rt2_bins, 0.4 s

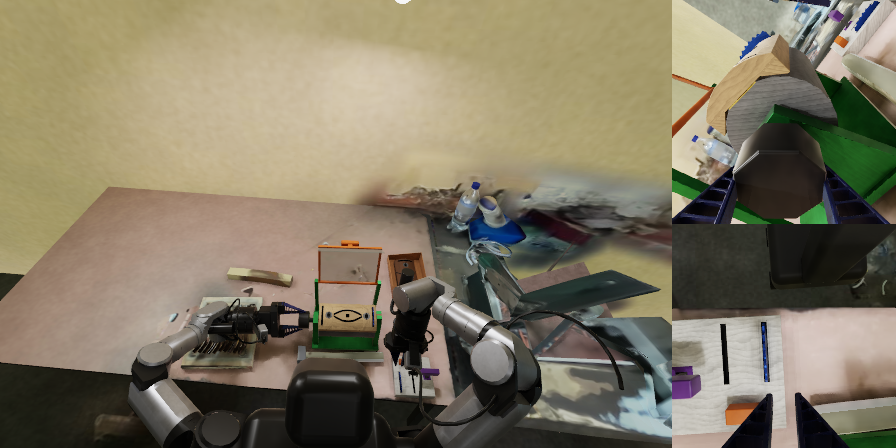R 268 -235 110, -35 4 -93, 4 100 3, 17. L 405 72 105, 0 -100 1, -55 -1 -84, 54. Camera -91 -22 1077, 70 -1 -71, 2 -100 3

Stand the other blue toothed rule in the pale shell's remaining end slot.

0 123 121 117 126 135 131 210 128 128 128 128 128 128 182
